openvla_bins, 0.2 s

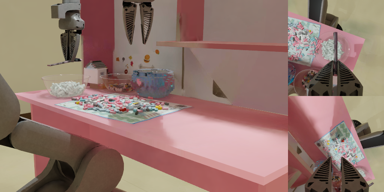R -20 -176 1095, -3 92 39, -97 6 -22, 35. L -297 -150 1416, -4 99 10, -89 -8 45, 13. Camera 258, 0 -98 -19

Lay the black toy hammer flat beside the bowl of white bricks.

129 127 126 128 128 128 76 117 130 136 128 139 130 0
